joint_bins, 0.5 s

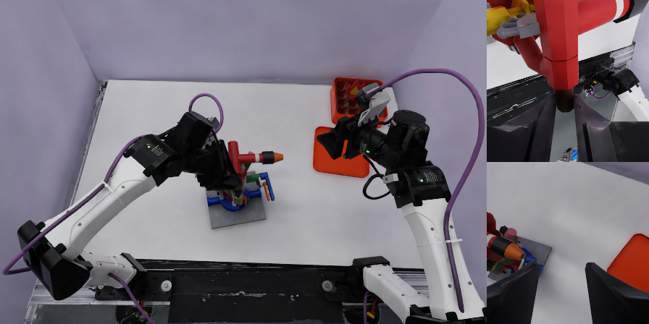R joints 6 55 66 -31 -27 0, 285 -193 338, 78 54 -31, 52 -84 -15, 45. L joints -41 77 78 -52 16 -56, 199 32 256, 28 -59 -76, 5 -78 63, 17. Camera -166 15 965, 51 0 -86, 0 -100 0

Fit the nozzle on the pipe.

128 128 129 128 128 127 131 103 125 125 136 78 69 39
